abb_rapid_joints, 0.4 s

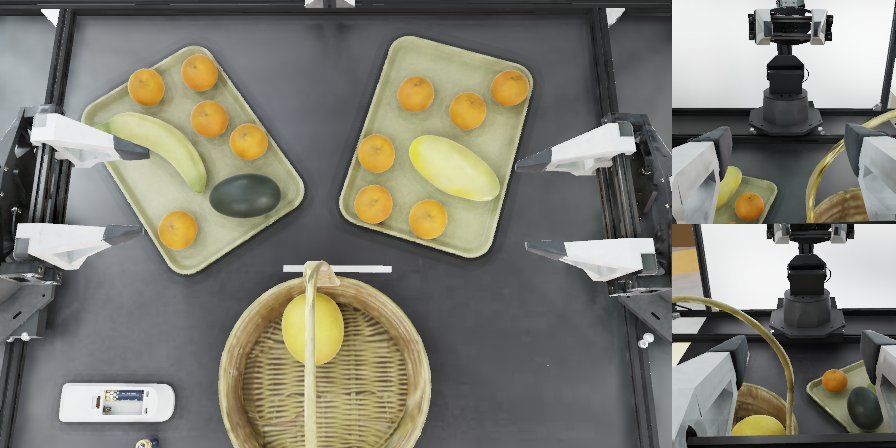R joints 0 -52 67 0 -18 -1, -9 -176 338, -3 100 8, 100 3 2, 63. L joints 1 -52 66 0 -17 -2, 3 166 342, 1 -100 5, -100 -1 2, 63. Camera -167 -19 839, 27 2 -96, 0 -100 -2
T_ROB_R: MoveAbsJ [0.2,-51.7,66.8,0.1,-17.6,-0.9], vmax, fine, tool0;
T_ROB_R: g_MoveTo 63.0;
T_ROB_L: MoveAbsJ [0.9,-52.4,66.3,0.1,-17.1,-1.6], vmax, fine, tool0;
T_ROB_L: g_MoveTo 63.0;

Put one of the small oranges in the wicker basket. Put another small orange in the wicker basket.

T_ROB_R: MoveAbsJ [-4.8,-43.1,60.8,0.5,-9.9,-1.1], vmax, fine, tool0;
T_ROB_L: MoveAbsJ [7.5,-47.0,63.8,-1.8,-10.7,0.1], vmax, fine, tool0;
